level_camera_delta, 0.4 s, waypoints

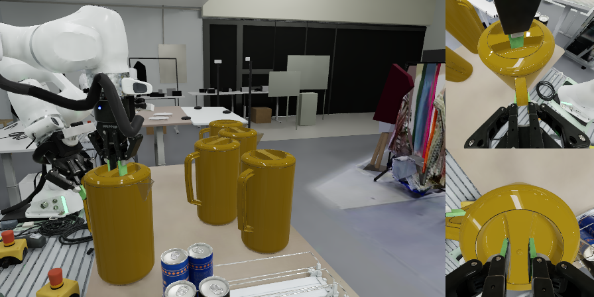R -243 233 672, 0 100 0, 95 0 -31, 21. L -341 313 716, 57 77 -29, -46 0 -89, 20. Camera 503, 0 26 96, 100 0 0

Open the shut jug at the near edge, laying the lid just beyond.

R501499499500446500479 L500500500500500500480
